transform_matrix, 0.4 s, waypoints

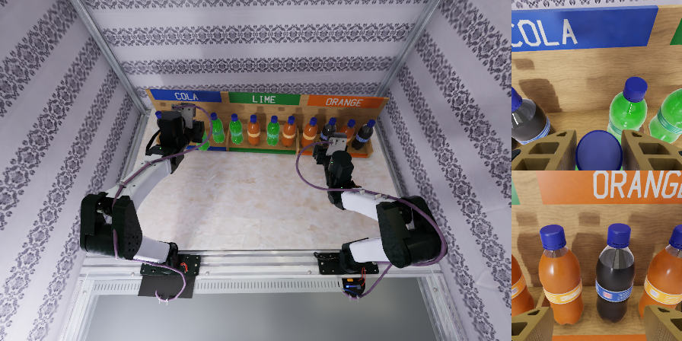R 402 -263 161, 98 -7 -18, -7 -100 1, 59. L 460 231 214, 90 -13 -42, -14 -99 0, 29. Camera -104 1 848, 49 1 -87, 0 -100 -1
right matrix: 0.179 -0.072 0.981 0.402 -0.006 -0.997 -0.072 -0.263 0.984 0.007 -0.179 0.161; gripper: 0.059
left matrix: 0.414 -0.142 0.899 0.460 -0.058 -0.990 -0.130 0.231 0.908 0.001 -0.419 0.214; gripper: 0.029

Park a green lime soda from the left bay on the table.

right matrix: 0.154 -0.083 0.985 0.430 -0.011 -0.997 -0.083 -0.290 0.988 0.002 -0.154 0.137
left matrix: 0.340 -0.419 0.842 0.372 -0.153 -0.908 -0.390 0.131 0.928 0.003 -0.373 0.226; gripper: 0.000
